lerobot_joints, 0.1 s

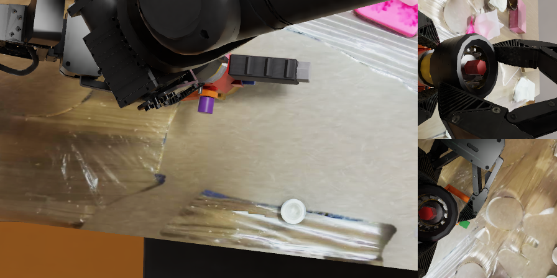R joints -83 -27 113 -117 -136 15 -65, 309 5 165, 20 10 -97, 47 -89 1, 75. L joints -64 46 -119 -88 42 -20 -22, 308 4 108, -7 -86 -51, -100 8 -1, 57. Camera 146 -210 901, 8 25 -96, 2 -97 -25
{"right_j1.pos": -83.5, "right_j2.pos": -26.6, "right_j3.pos": 113.1, "right_j4.pos": -116.7, "right_j5.pos": -136.2, "right_j6.pos": 14.9, "right_j7.pos": -64.8, "right_grip.pos": 80, "left_j1.pos": -64.2, "left_j2.pos": 45.8, "left_j3.pos": -118.6, "left_j4.pos": -88.1, "left_j5.pos": 42.5, "left_j6.pos": -20.3, "left_j7.pos": -22.2, "left_grip.pos": 60}

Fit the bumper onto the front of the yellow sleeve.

{"right_j1.pos": -82.4, "right_j2.pos": -26.1, "right_j3.pos": 113.8, "right_j4.pos": -115.5, "right_j5.pos": -134.9, "right_j6.pos": 14.5, "right_j7.pos": -64.1, "right_grip.pos": 37, "left_j1.pos": -64.2, "left_j2.pos": 45.8, "left_j3.pos": -118.6, "left_j4.pos": -88.0, "left_j5.pos": 42.5, "left_j6.pos": -20.4, "left_j7.pos": -22.2, "left_grip.pos": 17}
